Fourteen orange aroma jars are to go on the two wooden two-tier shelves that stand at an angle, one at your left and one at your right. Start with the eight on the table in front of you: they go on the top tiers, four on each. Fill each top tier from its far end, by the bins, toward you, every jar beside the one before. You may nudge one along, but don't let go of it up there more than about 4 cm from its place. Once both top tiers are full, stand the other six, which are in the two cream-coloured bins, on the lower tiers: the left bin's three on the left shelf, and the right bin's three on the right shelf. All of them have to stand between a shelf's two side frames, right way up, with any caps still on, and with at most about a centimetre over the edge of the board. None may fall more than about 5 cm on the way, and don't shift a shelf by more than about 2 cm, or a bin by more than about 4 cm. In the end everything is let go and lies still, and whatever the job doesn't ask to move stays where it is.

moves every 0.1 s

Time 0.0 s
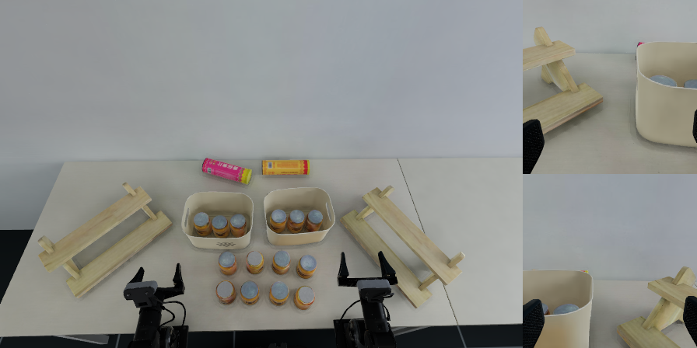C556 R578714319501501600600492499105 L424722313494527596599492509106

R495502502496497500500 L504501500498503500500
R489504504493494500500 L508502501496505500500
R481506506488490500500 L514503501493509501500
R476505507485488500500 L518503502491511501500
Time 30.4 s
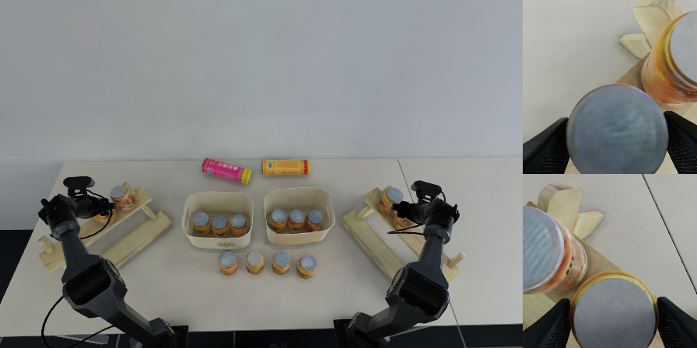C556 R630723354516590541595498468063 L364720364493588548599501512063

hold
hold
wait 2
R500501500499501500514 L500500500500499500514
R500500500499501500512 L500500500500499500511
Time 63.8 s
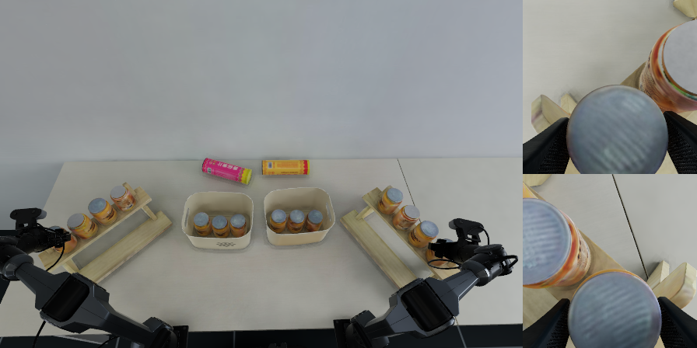C556 R649724322514590541597496475063 L338720339492585552599502513063

R499500502 L502501500
hold
hold
hold
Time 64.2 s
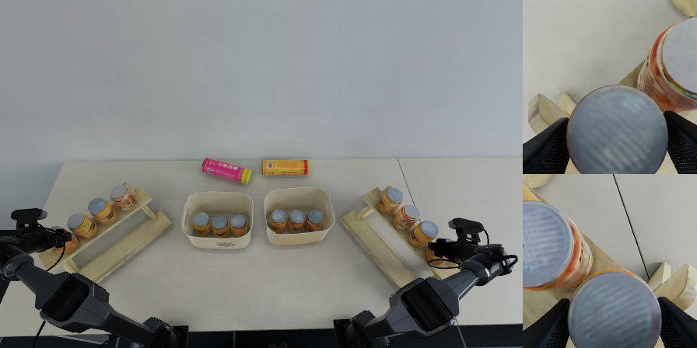C556 R649724323514590541597497475063 L338720339492585551599501513063

hold
R500500500500500500514 L500499500501500500514
R500500500500500500512 L500499500501500500511
R500500500500500500509 L500499500500501500508
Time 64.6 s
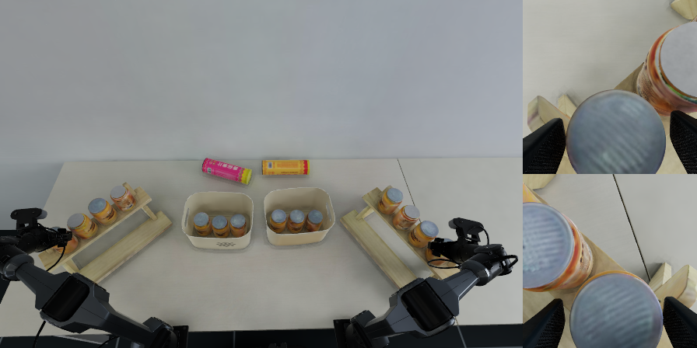C556 R649724323514590542597497474074 L338720339492585552599501513073

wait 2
L499501498
R499488496 L500490496500500501500
R497475493 L501480493501500502500
R491466492501499499500 L505470491502500504500
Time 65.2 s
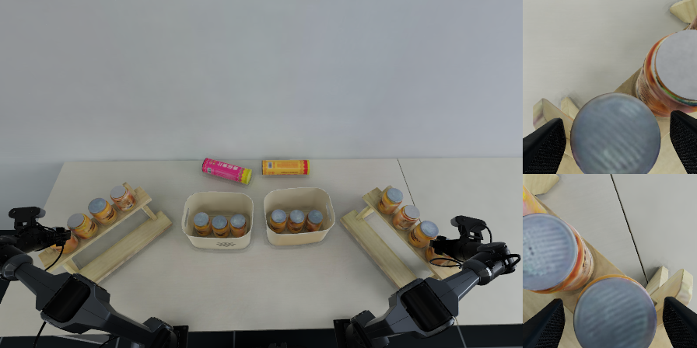C556 R649719324514589543597496475074 L339716339491584553599502512073

R485464491501497498500 L507464489503499505500
R476471495501494496500 L516468493502496503500
R468479499502490495500 L524474497500493500500
R461487505501488496506 L531485500498491497510
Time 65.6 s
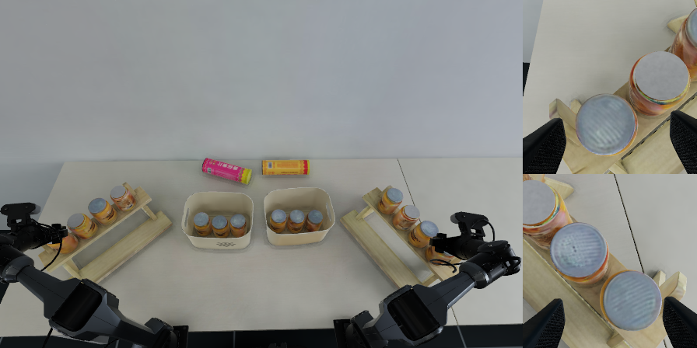C556 R642709323517587546598491481075 L343704337485582555598507517076

R456494509501485497506 L536492503496491495510
R455499511500485499507 L538497505495490494512
R455501511500485500500 L537499506494489495508
R455503511499485500500 L537501506495489495507
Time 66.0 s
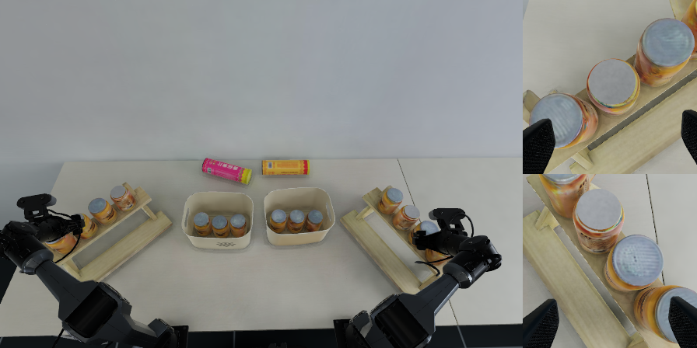C556 R629707327512586550599488497083 L356701339484585550596502526090

R455504512499485500500 L536502506495488496500
R455505512498485501500 L535503507496488497500
R456506511497485501500 L534504508496488498500
R457507511496485501500 L533505508497488499500
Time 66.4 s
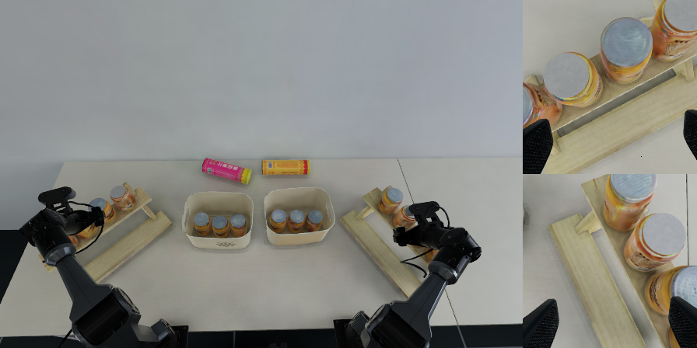C556 R615707333503586551598488515083 L369702342482588544593500537093

R457509509495486502500 L533505509497488499500
R458510509494487502500 L533506509498488499500
R459511508494487501500 L533506509498489499500
R460511508493486501500 L533507509498489499500
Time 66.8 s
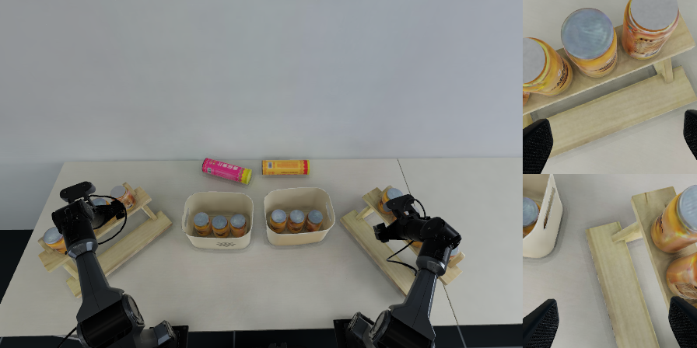C556 R601709337494588548594489532083 L381703345479590539588499547093

R460512509493486501500 L533507509498489500500
R461513510492487501500 L532508509498488500500
R462513511492487500500 L532509508498488500500
R463513511492487499500 L533510507498488499500
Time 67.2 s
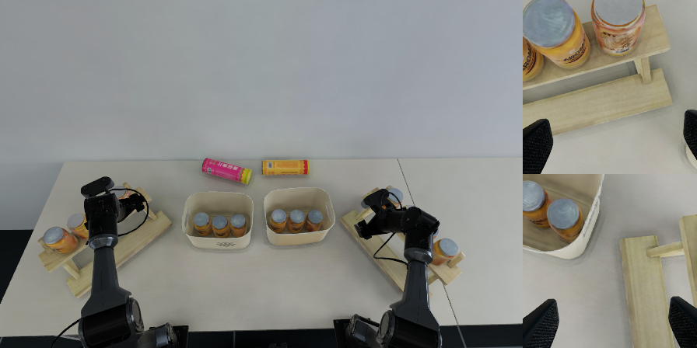C556 R587712342486590541588492547083 L393704349476590537582499557093

R463514511492487499500 L533512507498488499500
R464514511493487499500 L532514508498489499500
R464514512493487498500 L532517509498489499500
R465514512494487498500 L532518509499489499500
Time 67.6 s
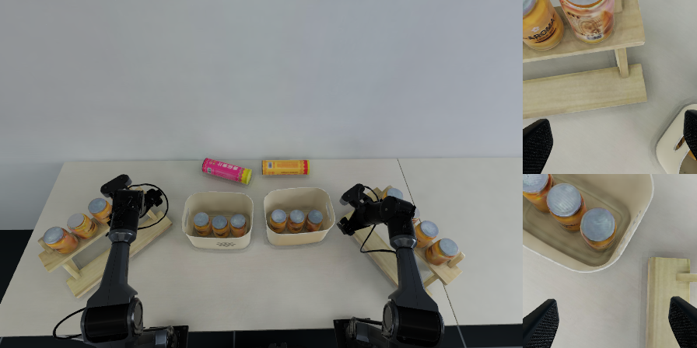C556 R574715346481593532579495561083 L406706352474590535575496566093

R465514513494487497500 L532518509499489499500
R465514513495487497500 L531518509500489499500
R465515513496487497500 L530519510500489498500
R465515513496487497500 L530519510500489498500
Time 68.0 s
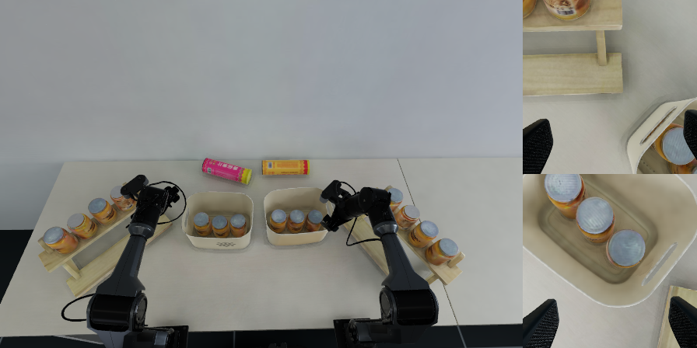C556 R562719350478594525568497574083 L417711355474591533567493574093

R466516514497487497500 L530519511500489498500
R466516515498487497500 L530518511500489498500
R466517515498487497500 L530518512500490498500
R467518515498487497500 L529520512500490498500
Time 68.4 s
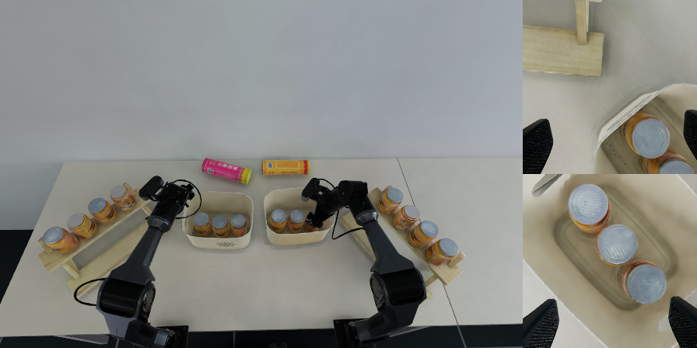C556 R549723355476595519556498583083 L429717358474592530558490581093

R467518514499486497500 L528521511499490498500
R467519514499486497500 L526523511499490498500
R467520514499486496500 L525525511498491498500
R470521514500487496500 L521527510497492498500
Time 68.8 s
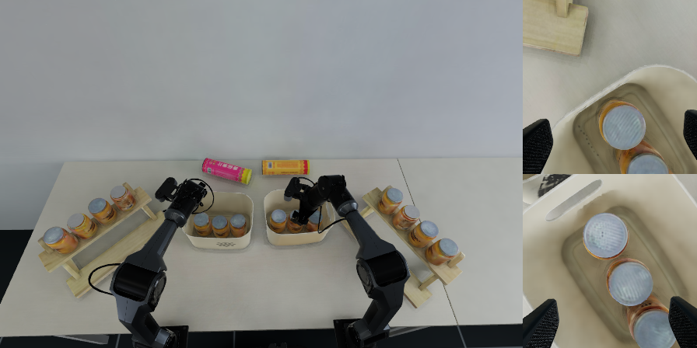C556 R537729361475596514543498590083 L438724362475593527549488586093

R475520511500489497500 L517526508496493499500
R481518509500491497500 L514522505496494499500
R486515508500493498500 L511519503496496500500
R489513507500494498500 L507516502497497500500
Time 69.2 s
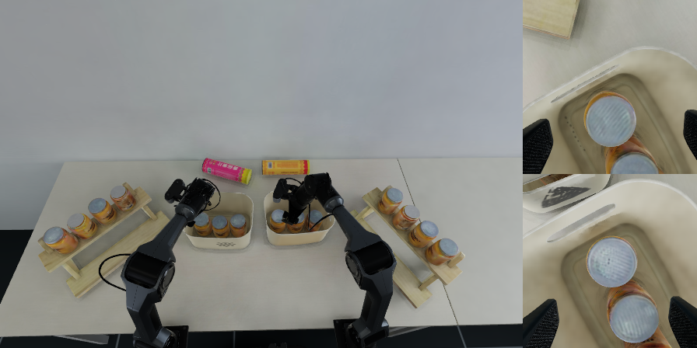C556 R530734364475596511534498594083 L443731364475594523544490589093

R492512505500495498500 L505514501497497500500
R494510504500496498500 L504513501497498500500
R496508503500497498500 L503510501
R497507503500497498500 L503509500
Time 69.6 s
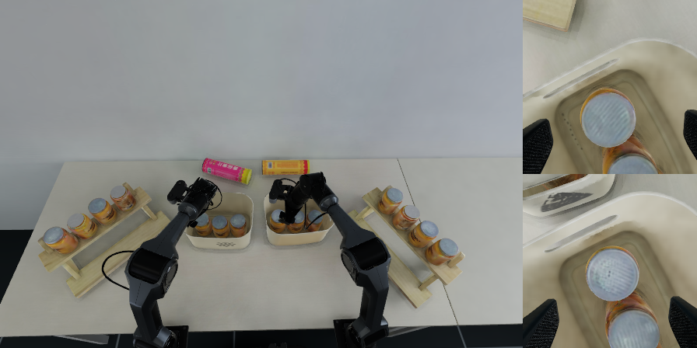C556 R528736365475596510531498595083 L444734364476595520543492590093

R497508503500497498500 L503510500498499501500
R497509502500497498500 L503511501
R497510502500497498500 L503512501497498501500
R499508502500497498500 L502509501
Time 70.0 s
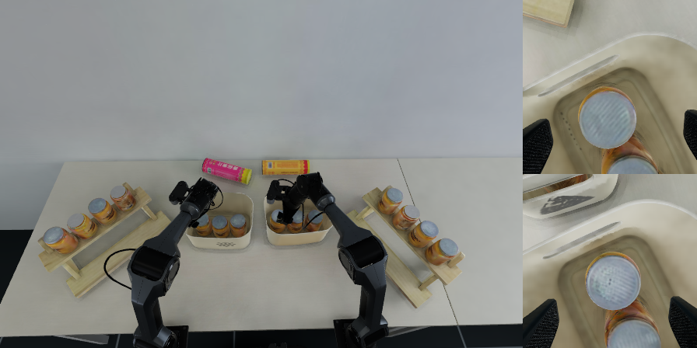C556 R526738365476597510529498596083 L444736364475595519542493591093

R501505502 L502506500
R502504501 L501504498
R502503500 L500504498
R502503500 L500504498
R502503500 L500504498
